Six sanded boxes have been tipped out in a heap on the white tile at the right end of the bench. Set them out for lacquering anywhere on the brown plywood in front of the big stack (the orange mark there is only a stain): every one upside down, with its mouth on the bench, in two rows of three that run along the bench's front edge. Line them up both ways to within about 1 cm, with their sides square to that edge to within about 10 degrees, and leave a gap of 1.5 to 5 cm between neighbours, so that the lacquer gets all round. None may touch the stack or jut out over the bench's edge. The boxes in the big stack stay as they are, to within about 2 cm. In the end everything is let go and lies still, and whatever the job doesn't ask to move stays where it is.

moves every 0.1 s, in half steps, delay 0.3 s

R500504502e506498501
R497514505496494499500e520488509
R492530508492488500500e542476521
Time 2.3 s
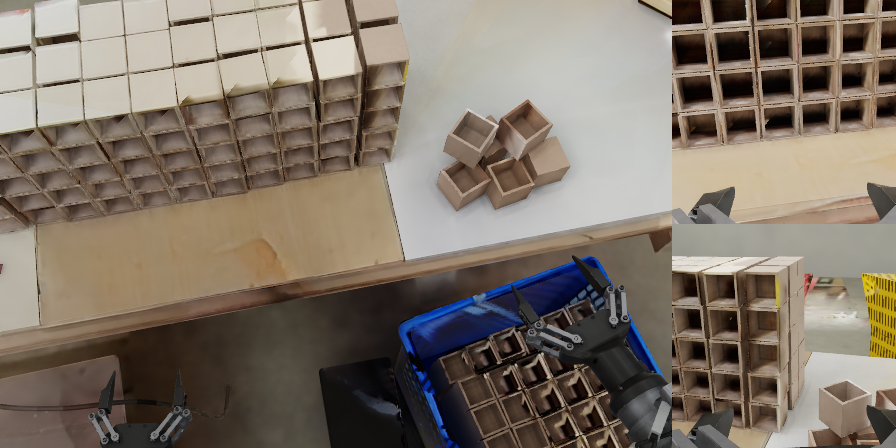C568 R562720320457526587590500544090e603732172 L430760296495527596600502504090e441735133

R492544515488484499500e559464529
R496560517484480498500e573450540
R501570521480480497500e582436551
R511578523479480495500e584422559
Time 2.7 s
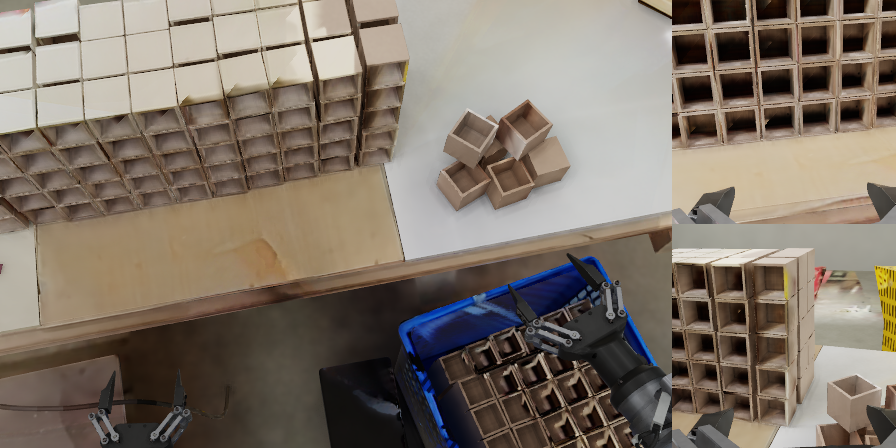C568 R560724322451529582586502550090e610727176 L430760296495527596600502504090e441735133

R521580524477480492500e584410572
R537582527473482491500e579400583
R550578533474484490500e570390593
R563568538477488486500e557382598
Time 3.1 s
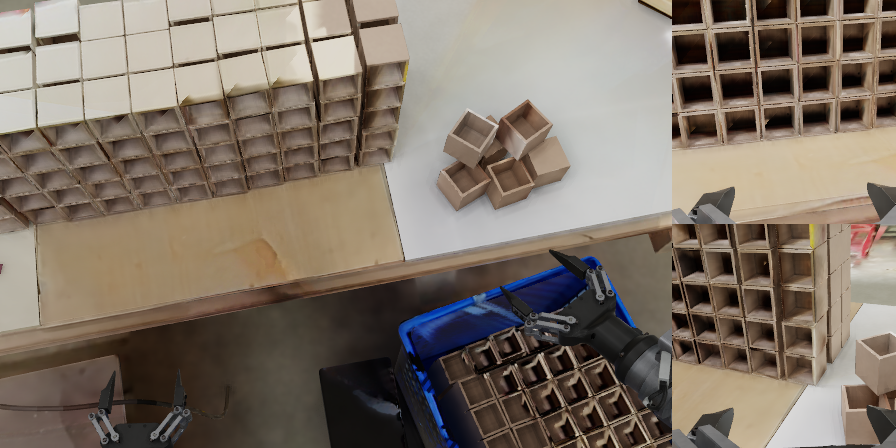C568 R561738327440541569578508563090e625713188 L430760296495527596600502504090e441735133

R574556545479492483500e542380601
R579542550482494481500e526380605
R583526557484496480500e510382605
R582512561489496479500e496390600
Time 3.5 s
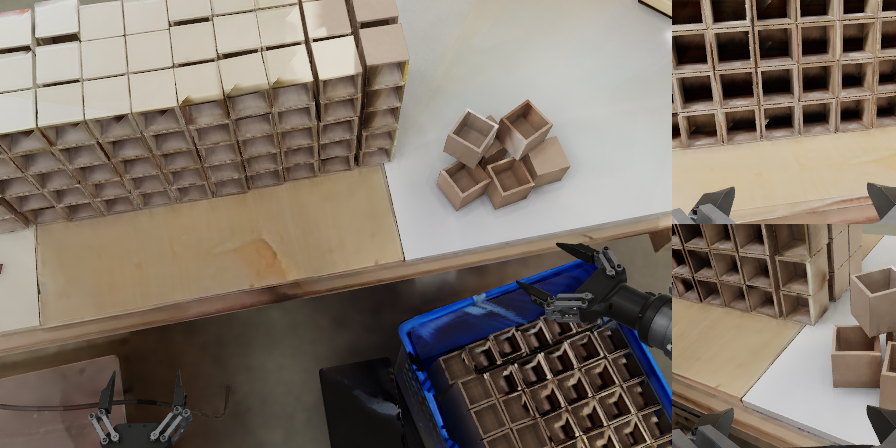C568 R571750334438556555572512569090e637690207 L430760296495527596600502504090e441735133

R577496566493498478500e486400593
R566482567496498481500e477412585
R559474562498498483500e473422570
R547474552499500485500e474440557
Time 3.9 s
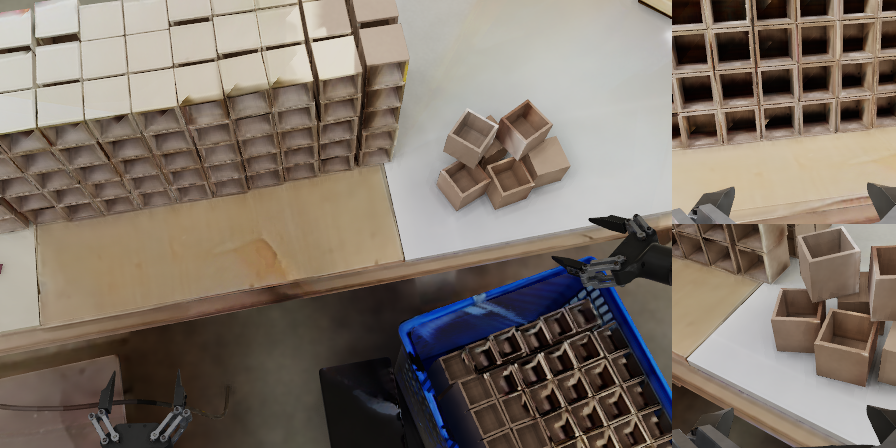C568 R585752346445568548571508570090e638668227 L430760296495527596600502504090e441735133

R532482539501500488500e478458540
R519488523502500492500e486476523
R508496508e494490509
R504500501
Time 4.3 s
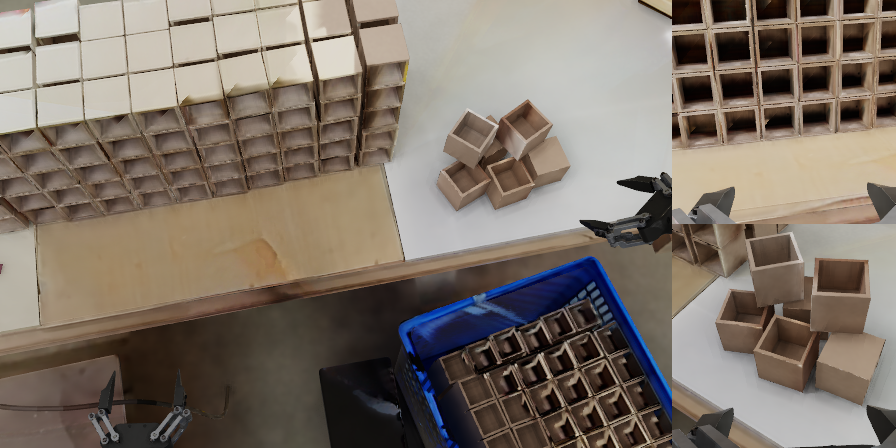C568 R594746357452574547571501571090e634656239 L430760296495527596600502504090e441735133

hold
hold
hold
hold
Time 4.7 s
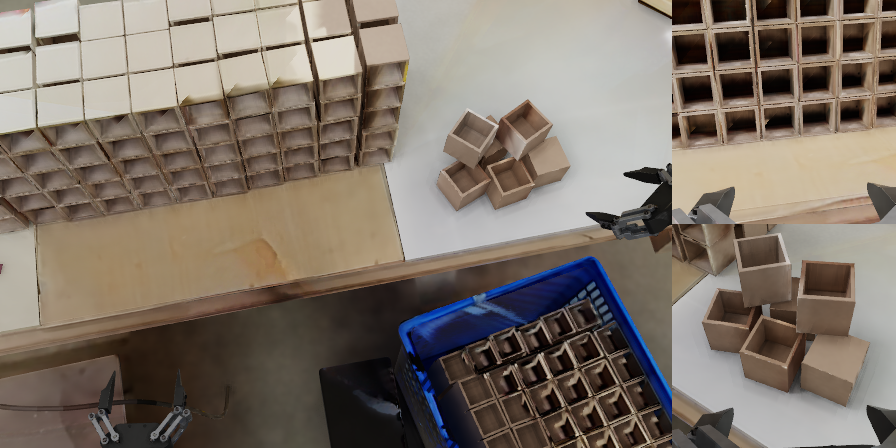C568 R595746358452574547571500571090e631652243 L430760296495527596600502504090e439735134

R490504516497502497500 L503494511500512500500
R479508534491506494500 L509490523500524498500
R467510550492506492500 L501484531502528500500e408504531
R464512557494504492500 L500484533501530502500e407502537
R470514548493502494500 L501488529501526502500
R469514550493504494500 L499488529502522500500
R468516556493506494500 L504488528500526500500
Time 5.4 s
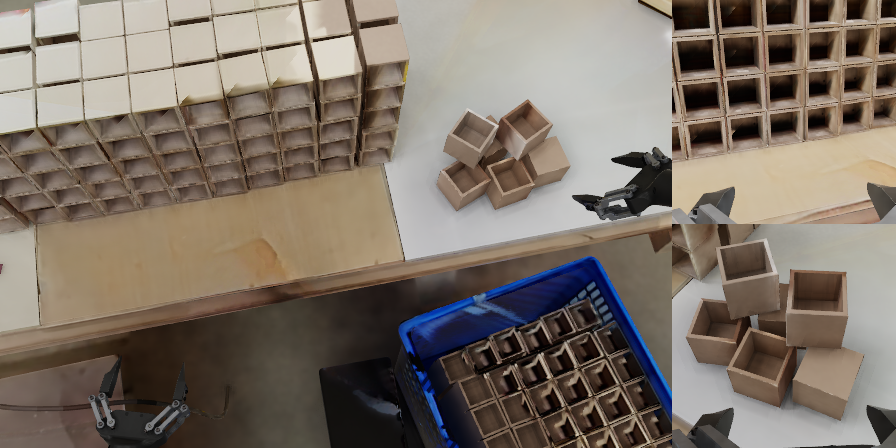C568 R589748367458578545573500568090e625648253 L433757301516526595599500484090e427736138

R464512555493504494500 L501486529502524500500
R468516556494504492500 L499486531502526500500
R466518558494506492500 L503488532500530500500
R470516546495506495500 L497488528501522502500
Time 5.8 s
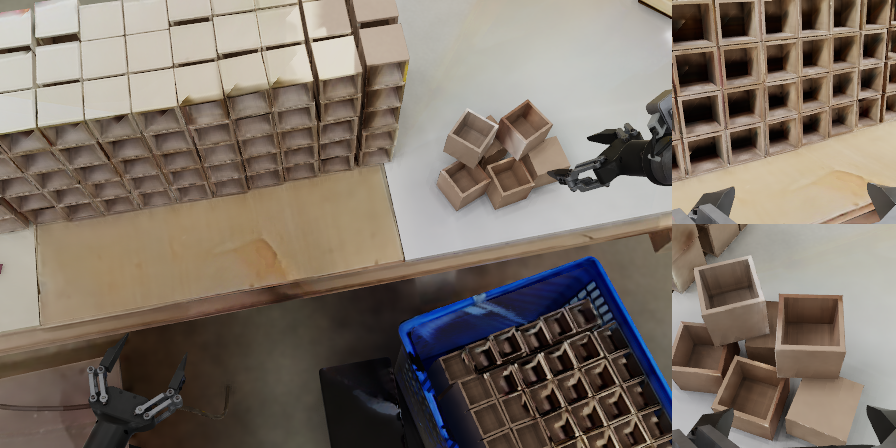C568 R582750378462582543576501566090e615647266 L435754306532525591594500466090e414736147

R478524540495504495500 L500490525502526500500
R481536537493506494500 L509492523500536498500
R478538530 L497490528502538500500
R485536521 L498492526502538500500
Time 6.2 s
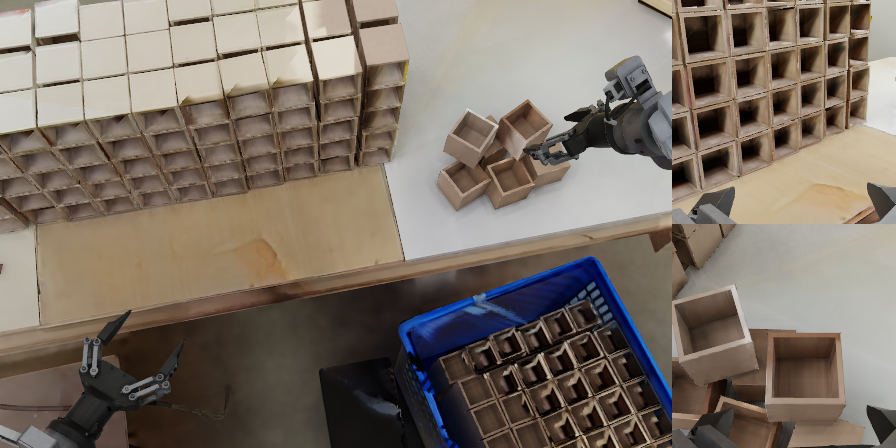C568 R577754388468586540578500563090e605650277 L437752310551524583585500448090e402735159

R493532513 L498494524500536500500
R491526510 L498494524500536498500
R491520510 L498494524502534499500
R492516508e480508514 L496496524500530500500
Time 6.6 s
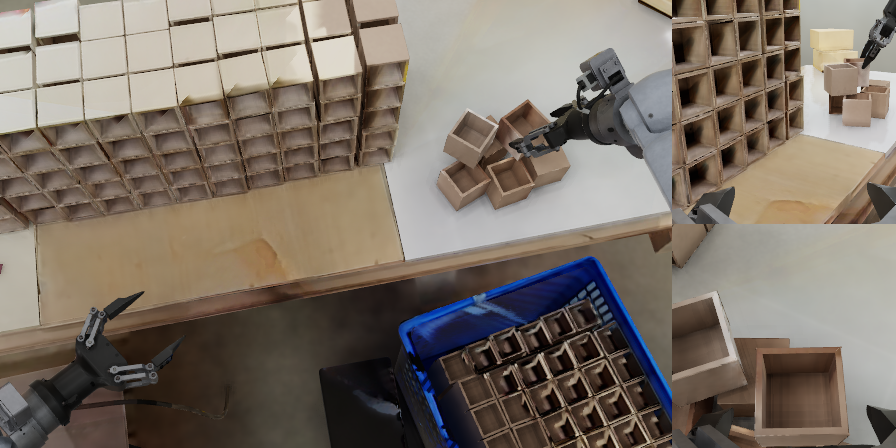C568 R573761392470587539579500561090e598654283 L438750314572523565567500426090e392733175

R493508504500498502460e486502509 L496498516500516500500
R502506499500498500460 L493498511
R506504499500500498464
R503504497498500500484
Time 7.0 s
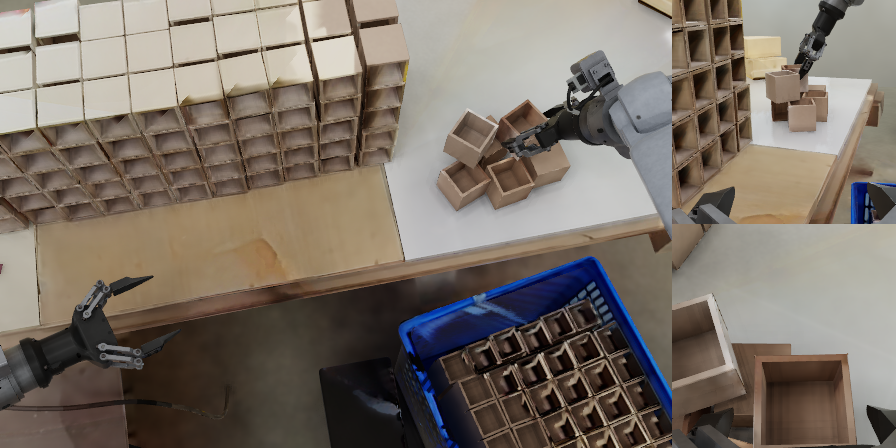C568 R571764394469586539579501562080e595657285 L438748318584522549550500414090e388731190

R501504496498500500485
R503504497500500500485
R501504496
R501504496
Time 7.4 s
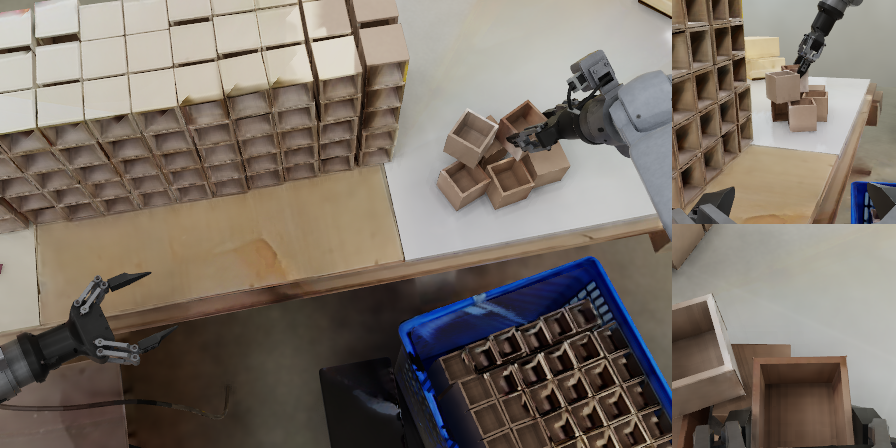C568 R572764394469586539579500562060e595657285 L438748318584522549550500414090e388731191

R501504496
R500504498
R500504498
R500480498
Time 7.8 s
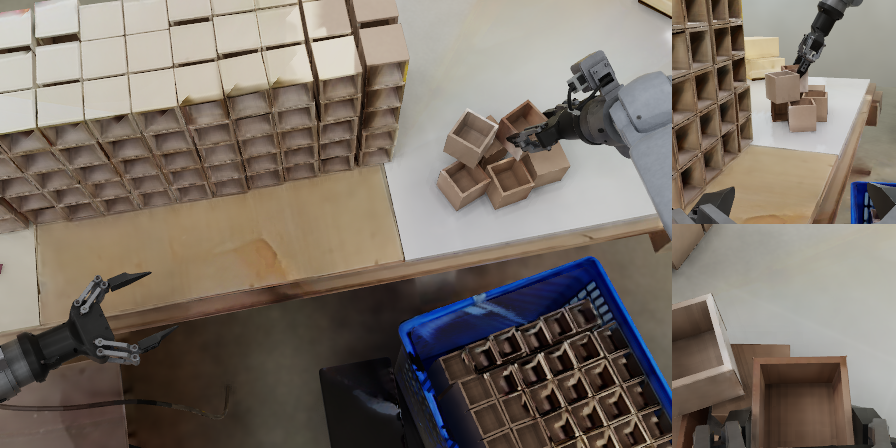C568 R572764394469586540579500562060e595656285 L438748318584522549550500413090e388731191

R500456498
R496430501501500504490
R490416506502500509490
R491422504500500510490
R495450505501500506490 Le491490496
R491460504502502507490 Le491490496
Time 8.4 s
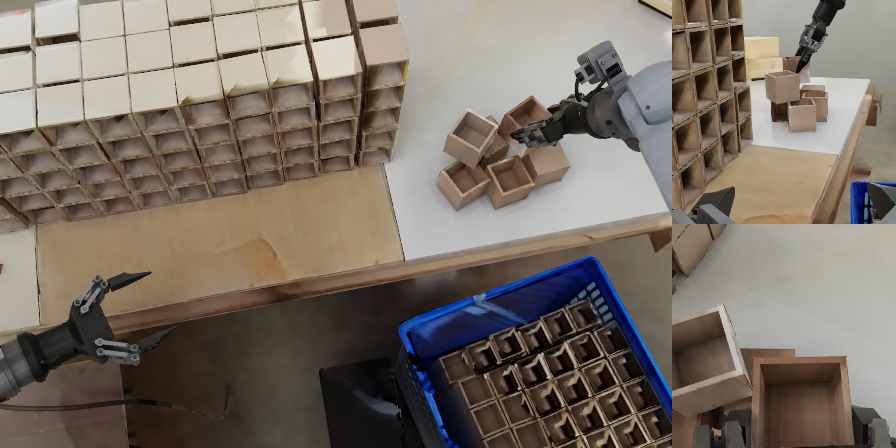C568 R571754392467586538579503562060e597652283 L438748318584522549550500413090e387731191

R484462496502502511490e500474492
R480458497502500511490e498474493
R486466499501498506490
R485468501501498506490
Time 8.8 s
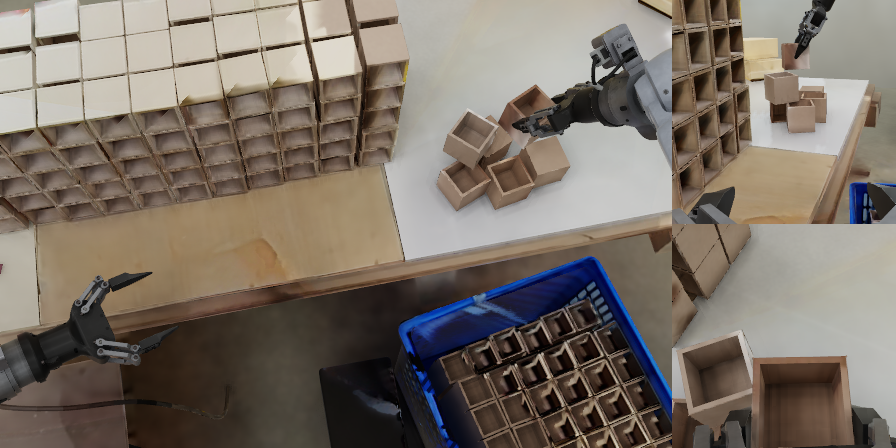C568 R569746391461584537579509561060e598648281 L438749318585522549550500413090e387730191

R491476504
R491486504502500507490
R487496501502502509490
R486500499502500509490e496498501
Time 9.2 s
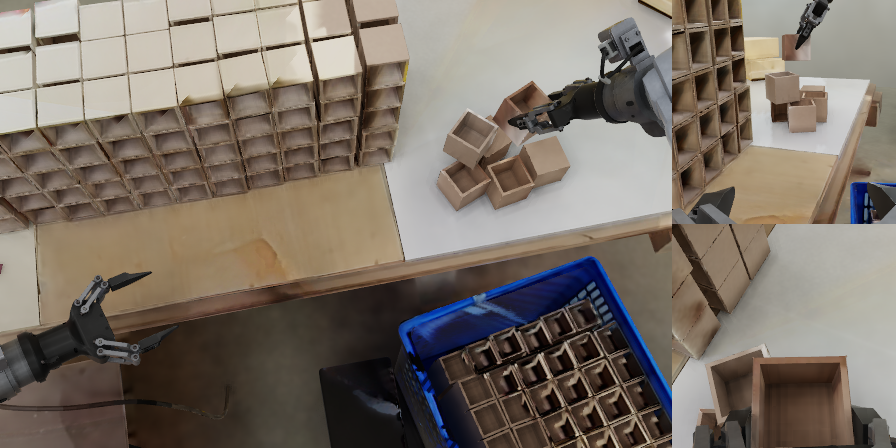C568 R567743390459584536578512562060e598646280 L438748318584522549550500413090e387730191

R484498498500500508490e493498504
R490500500500500508490 Le493492496
R489496502501500506490 Le493492496
R497494505
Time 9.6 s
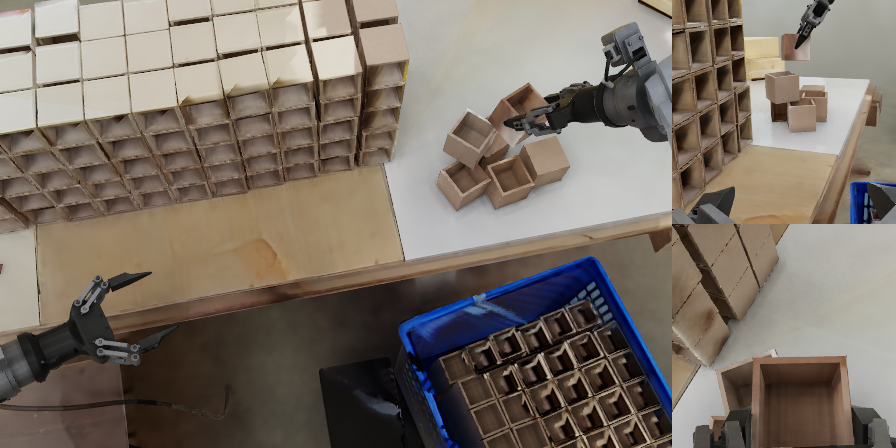C568 R565744389454581536577517561060e598646280 L438748318584522549550500413090e386730191

R496488509
R496488509
R494488509
R492488506
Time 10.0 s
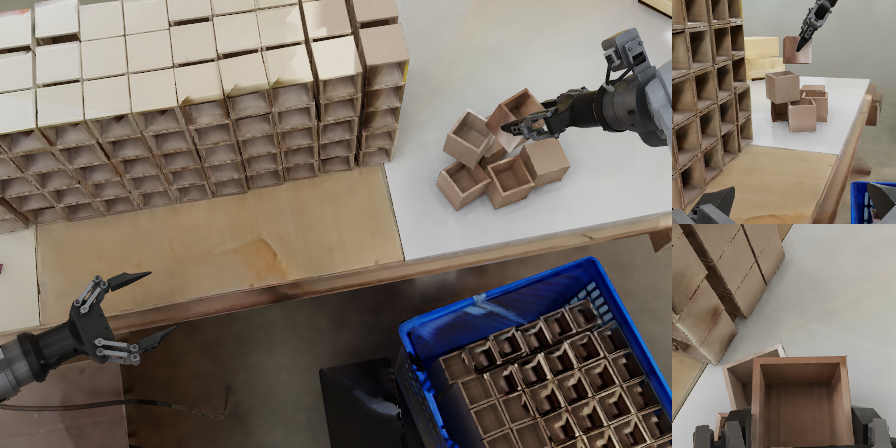C568 R565745388453581535577519561060e598647280 L438748318584522549550500413090e386729191

R495490505
R497492503
R500496502
hold
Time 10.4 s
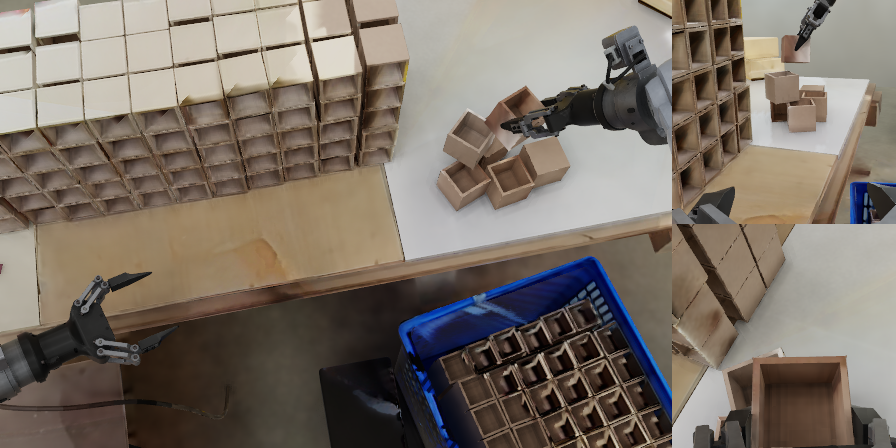C568 R564744389452580536577519561060e599647280 L438748318584522549550500413090e386729191

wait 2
R489494495506500510490
R478490490510500519490
R463486475510502525490 L507498504507502506500
R444480468512502528490 L517494508516504512500
R453484472507500520490 L515494506513504507500
